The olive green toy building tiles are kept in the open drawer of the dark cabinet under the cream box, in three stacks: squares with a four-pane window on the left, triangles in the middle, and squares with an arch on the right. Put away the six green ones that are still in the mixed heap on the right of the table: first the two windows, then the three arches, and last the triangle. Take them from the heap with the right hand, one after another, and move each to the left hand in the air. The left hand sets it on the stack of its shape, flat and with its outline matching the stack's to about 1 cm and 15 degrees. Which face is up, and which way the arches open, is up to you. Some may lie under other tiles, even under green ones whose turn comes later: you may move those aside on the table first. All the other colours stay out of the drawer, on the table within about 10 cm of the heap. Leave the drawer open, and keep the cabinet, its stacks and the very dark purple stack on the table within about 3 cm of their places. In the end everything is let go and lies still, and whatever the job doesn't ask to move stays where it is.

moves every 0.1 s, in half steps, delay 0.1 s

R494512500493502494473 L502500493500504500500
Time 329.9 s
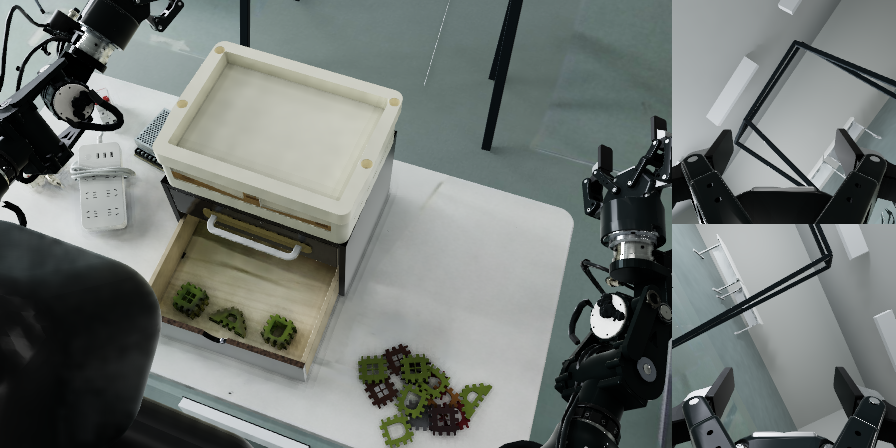C560 R604669388517488598538409482084e560667270 L440646458554459574440420499088e383665352

R485524501488502490473 L505502485500506500500
R472550500478502481482 L507504474497512499500
R465570498470504471500 L510506464497516499500
R457582493464500467500 L511506451496520500500
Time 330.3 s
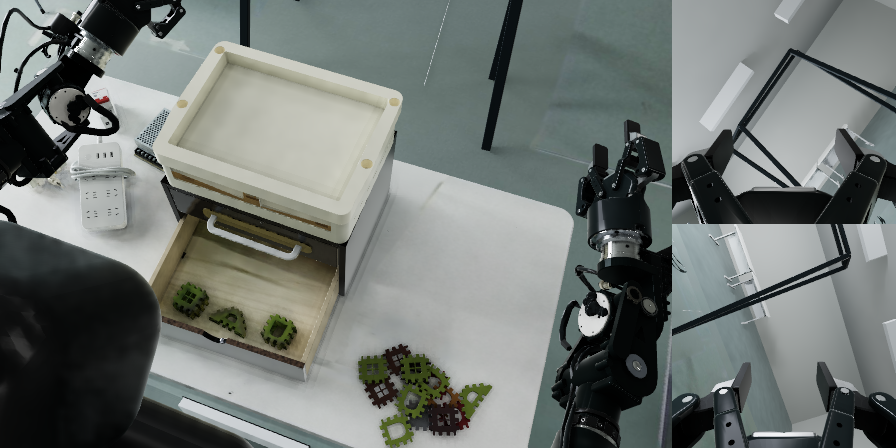C560 R599677388518499598524403495062e561666268 L442646454559459570440421505088e379665351

R452586491461498466500 L515508439494524500500
R450588487461496464500 L516510430494528502500
R448586486461494464500 L516512423494532502500
R449582483459492464500 L514512424492532501500
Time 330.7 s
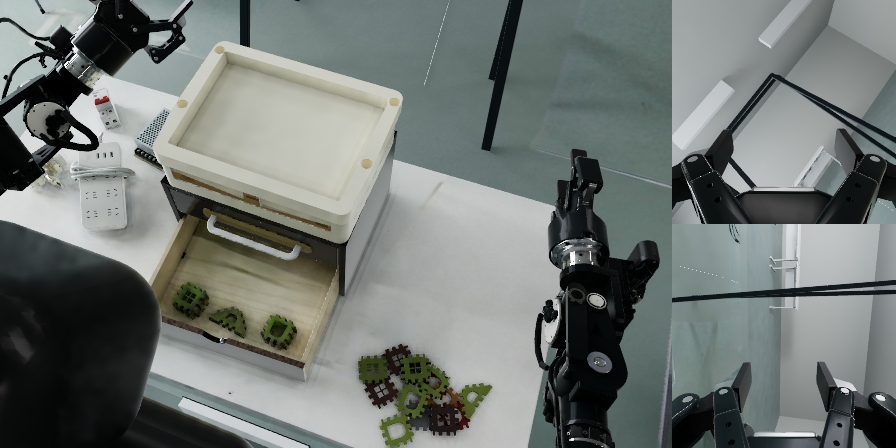C560 R589696386519523595498403524062e562664265 L446649439573463558443421521088e369665348

R444574483461488466500 L513512422493530503500
R443568481464486467500 L515512422493530503500
R443570479462484467500 L513514422491530504500
R442566477462480467500 L513516420491530505500
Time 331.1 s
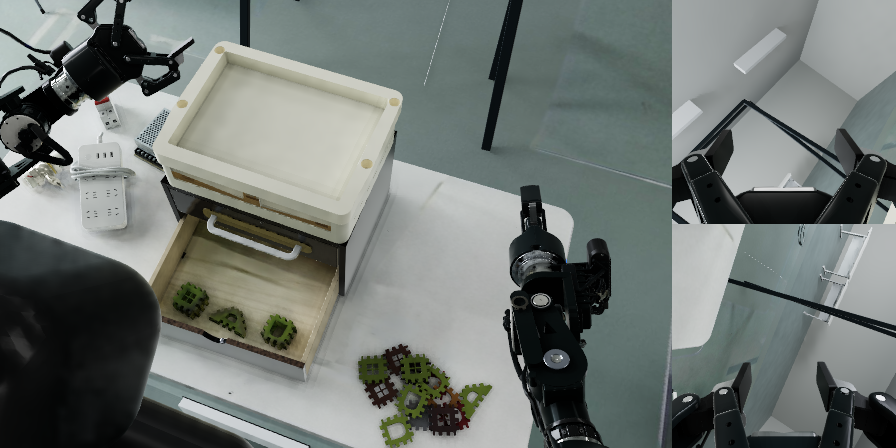C560 R576715380519549585467421553062e563661266 L450651421586468540452422540088e360663343

R441564475463478469500 L511516421491530505500
R440564471461478472500 L511518421489528506500
R437562470461474472500 L511518421490528508500
R432560468463470476500 L508516420490530508500
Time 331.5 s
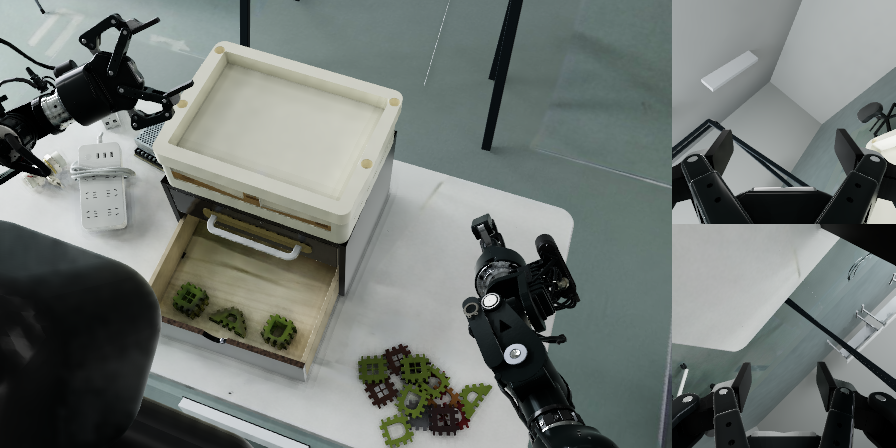C560 R565731373518568571443449564062e561659270 L453655404594474522466424555088e354660340

R433558465464470477500 L506516421488528509500
R435556463462468478500 L505516419488528509500e478496483
R432554462462466480500 L505516419490528508500e481500484
R433552459463464482500e477476552 L504516421488526509500
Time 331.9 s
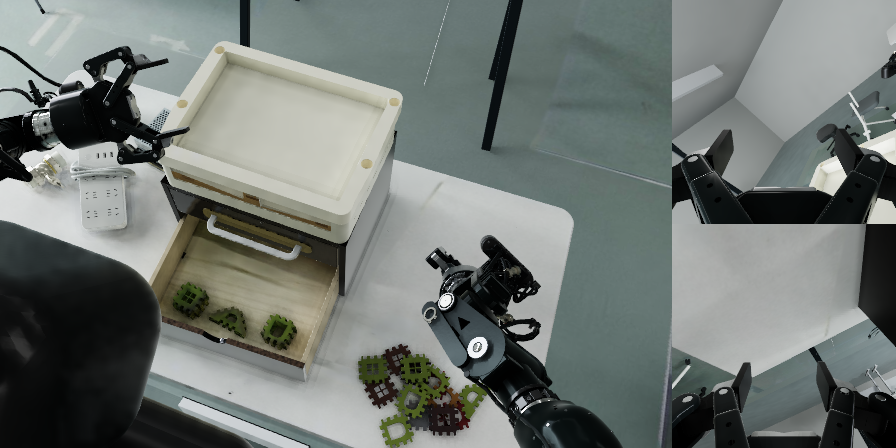C560 R554742365516582555425474561062e559657277 L455658389598480506481427565088e351657338

R432552455462462484500e473472557 L504516419489526511500
R432538462465460486500 L501516418490528512500
R433538459465460488500 L501516418490528512500
R435540452464460490500 L499516419490526512500
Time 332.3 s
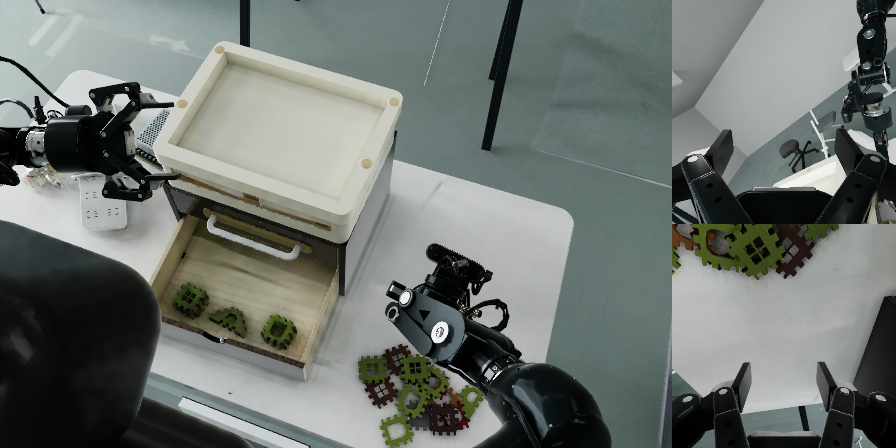C560 R539754352512594531407499538062e552654288 L455662370598489486503433574088e348654336

R435538452465460492500e454482558 L499516419490526514500
R434534450466458496500e448478560 L498516426490524514500
R431526458467456498500 L498514432490522512500
R440534461470462501500 L496512444493518511500
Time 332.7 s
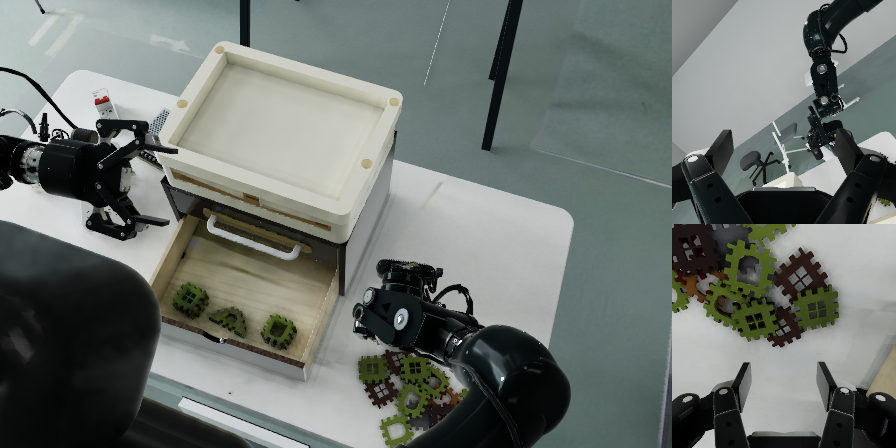C560 R527762341509599510401508511062e545653296 L455665356596495471520439577088e348650335

R448544464475468501500 L497508454497514510500
R472550476485484501500e458520531 L498502467498510507500
R487550488494496502500e467520521 L497502475497508503500
R499526503 L498500488
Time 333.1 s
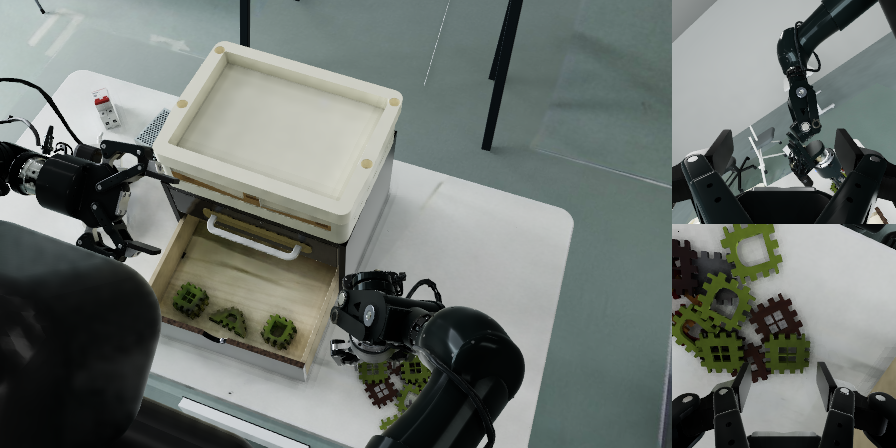C560 R521771337507600501400507497062e538657302 L454667349593499464529443577088e349643336

R497510499 L500500496
R500504496
R500504496
R500504496
